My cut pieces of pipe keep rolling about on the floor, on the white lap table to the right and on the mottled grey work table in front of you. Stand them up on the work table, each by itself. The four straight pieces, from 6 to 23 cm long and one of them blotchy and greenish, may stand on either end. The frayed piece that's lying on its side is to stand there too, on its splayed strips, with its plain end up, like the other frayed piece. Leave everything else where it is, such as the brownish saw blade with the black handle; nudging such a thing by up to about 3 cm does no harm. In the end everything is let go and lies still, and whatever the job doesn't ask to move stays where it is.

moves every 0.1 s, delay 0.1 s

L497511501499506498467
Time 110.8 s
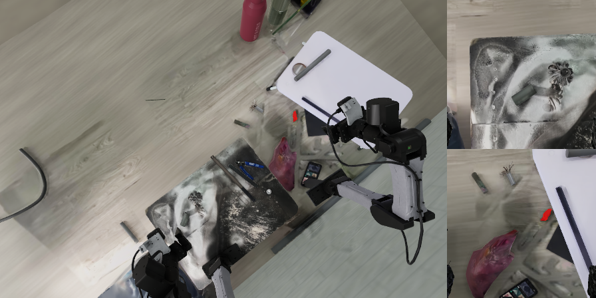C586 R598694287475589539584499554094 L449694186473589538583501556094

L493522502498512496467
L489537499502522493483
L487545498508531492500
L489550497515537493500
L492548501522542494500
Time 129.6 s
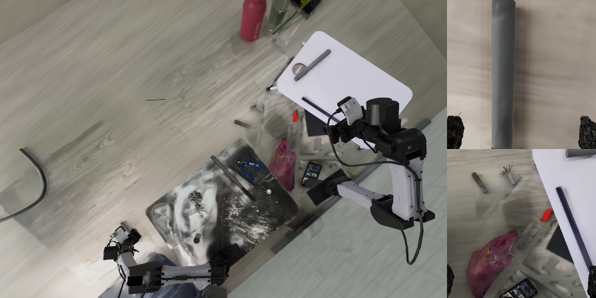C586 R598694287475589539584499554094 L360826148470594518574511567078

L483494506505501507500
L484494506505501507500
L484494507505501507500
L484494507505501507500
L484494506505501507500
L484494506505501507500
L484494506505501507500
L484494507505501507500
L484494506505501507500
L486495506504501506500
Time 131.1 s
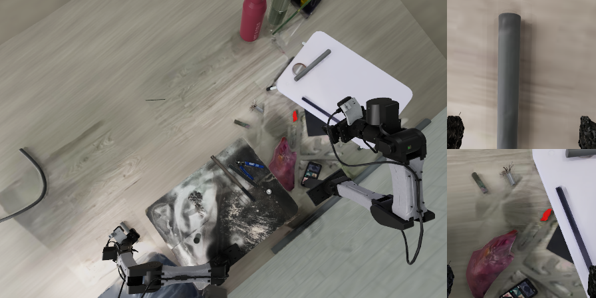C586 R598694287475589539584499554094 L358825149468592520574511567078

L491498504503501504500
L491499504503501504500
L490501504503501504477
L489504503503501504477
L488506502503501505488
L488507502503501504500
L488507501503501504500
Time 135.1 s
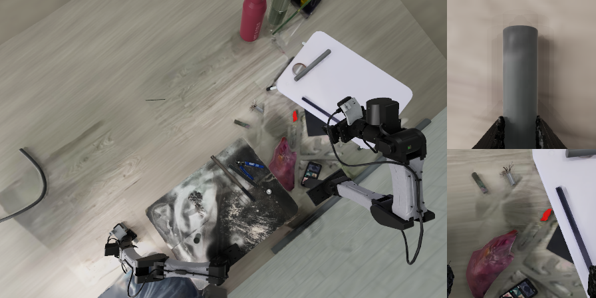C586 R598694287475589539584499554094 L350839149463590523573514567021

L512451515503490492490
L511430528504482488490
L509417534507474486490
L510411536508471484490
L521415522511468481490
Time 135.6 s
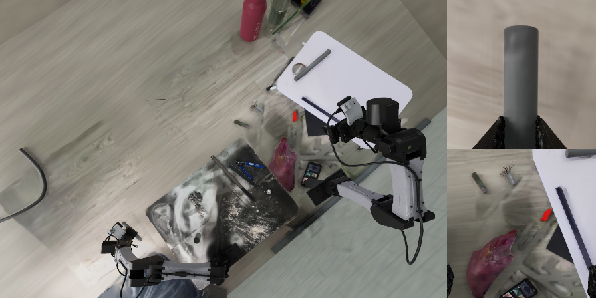C586 R598694287475589539584499554094 L358822159476594522561498579020

L533423506513466477490
L544428497516466473490
L545426497518467473490
L544422500519467474490
L544418505519467474490
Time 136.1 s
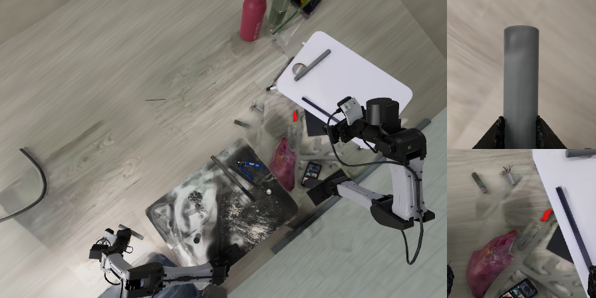C586 R598694287475589539584499554094 L371797160494595529521473594020

L545417511519467474490
L547418515518468473490
L550421516518468472490
L552422516518468471490
L554424516518468470490
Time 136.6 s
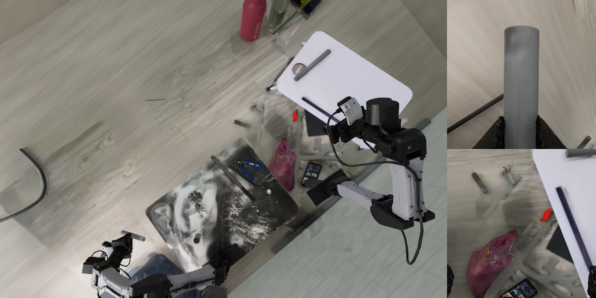C586 R598694287475589539584499554094 L386771164507589546475457587020

L554425517519468469490
L554428518518469469490
L554432520518470468490
L554439521518471467490
L554445522518472465490
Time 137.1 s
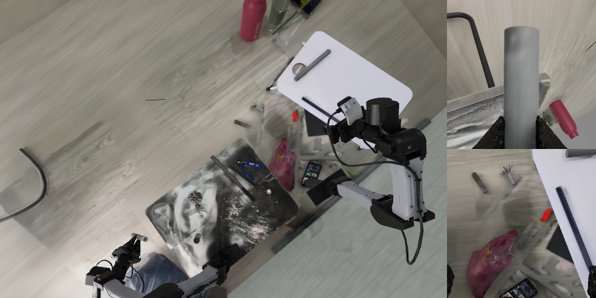C586 R598694287475589539584499554094 L405749169516575564432461562020

L554455523518474464490
L552463523517475463490
L548475523516478465490
L543484522516480467490
L530496518513485475490
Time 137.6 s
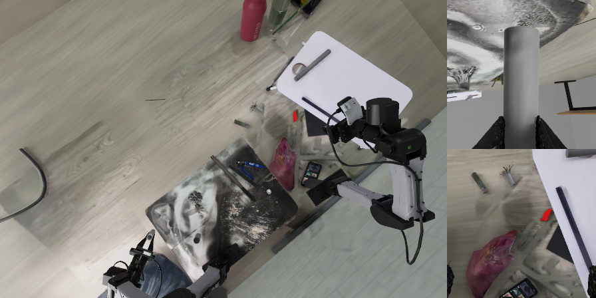C586 R598694287475589539584499554094 L424743176524556580406491534020

L518505515511489484490
L507500511509493494490
L503496509507496498490
L500491507506497500490
L501491506505498500490
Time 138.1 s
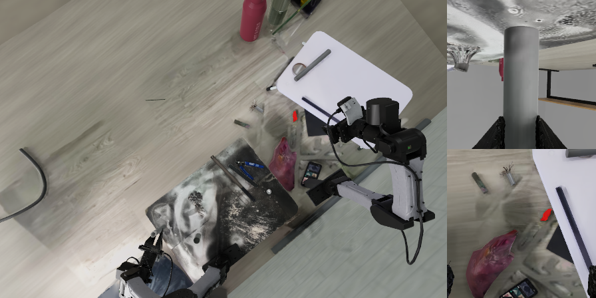C586 R598694287475589539584499554094 L428746178524548584403502526020

L503491505505498499490
L504491505505499499490
L504491505505499499490
L504491505504499499490
L504491505504499499490
L504491505504499499490
L504491505504499499490
L504491505504499499490
L504492504504499499490
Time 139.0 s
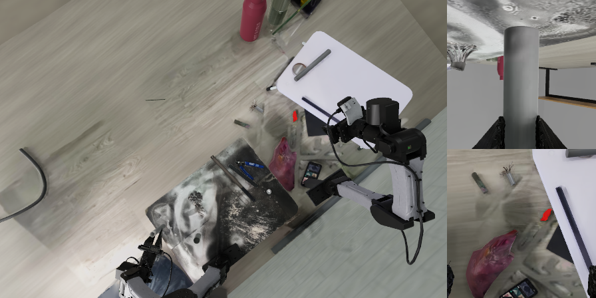C586 R598694287475589539584499554094 L428746179523547585403502526020

L504492503504499499490
L504493503503499499490
L504493503503499499490
L504493502503499499490
L504493502503499500490
L504493503503499500490
L504493503503499500490
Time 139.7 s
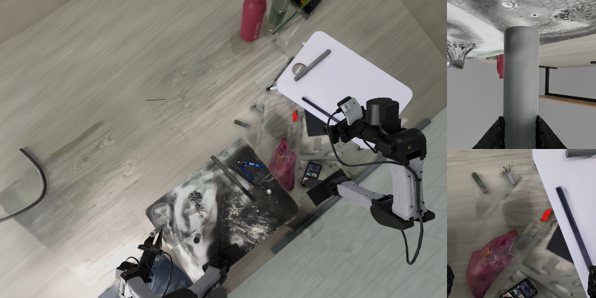C586 R598694287475589539584499554094 L428746179523547585403502525020

L504493503503499500490
L503492503503499500490
L503492502503499500490
L503492503503500500490
L503492503503500500490
L503495503503499500490
L504498503504499500490
L504501503504499500490
L504502504504499500490
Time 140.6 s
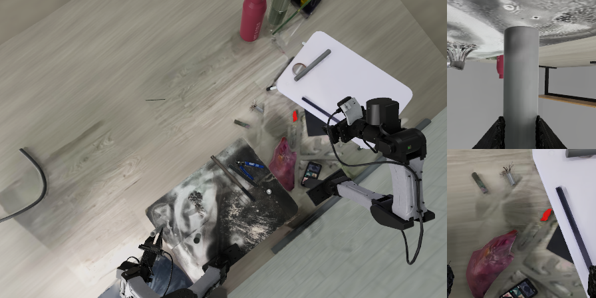C586 R598694287475589539584499554094 L429747179523546586403502525020

L503504504504500500490
L503502504504500500490
L503504504504500499490
L504507504504499498490
L505509504504499498490
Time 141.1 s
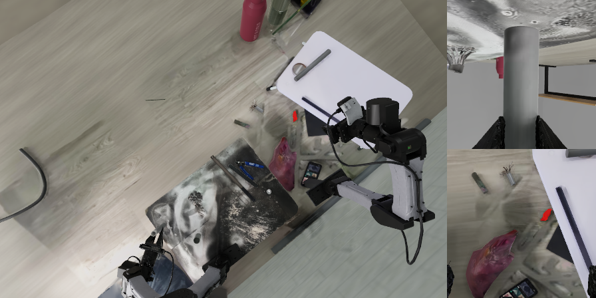C586 R598694287475589539584499554094 L428748179522546586403500525020

L505510504504500498490
L504510504505500498490
L503507504504500499490
L504507502
L504506501501501500490
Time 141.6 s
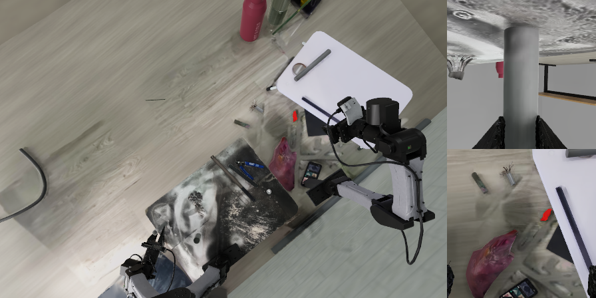C586 R598694287475589539584499554094 L429751180522545587403501524020

L505508500
L506510499499502499490
L506513498498502499490
L500500500500500500490
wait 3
L500501500500500500540
L500500500500500500540
L500500500500500500540
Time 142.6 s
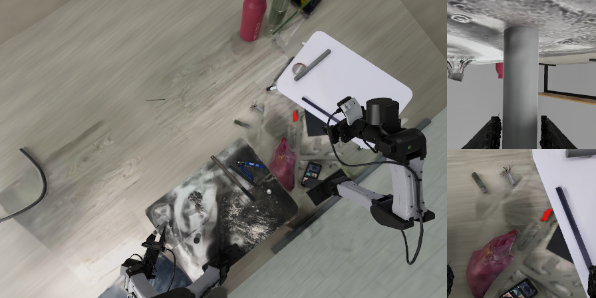C586 R598694287475589539584499554094 L429752180522545587403501524058

L500500500500500500520
L500500500500500500515
L500500500500500500506
hold
hold
